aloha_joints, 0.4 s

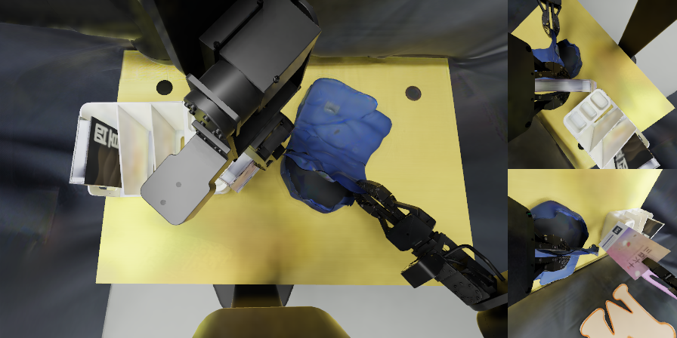R joints 64 -34 -15 -110 31 -36 1, 193 -248 186, 73 55 -42, 65 -36 67, 10. L joints -89 28 -97 -121 -14 -38 -83, 247 14 325, 0 0 -100, 66 75 -1, 28. Camera 159 19 700, 15 -2 -99, -1 -100 2
[-1.557, 0.497, -1.693, -2.110, -0.239, -0.664, -1.447, 0.26, 1.113, -0.600, -0.267, -1.926, 0.535, -0.633, 0.019, 0.10]

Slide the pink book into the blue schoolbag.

[-1.557, 0.497, -1.693, -2.110, -0.239, -0.664, -1.447, 0.20, 1.174, -0.529, -0.285, -2.178, 0.231, -0.324, 0.222, 0.04]
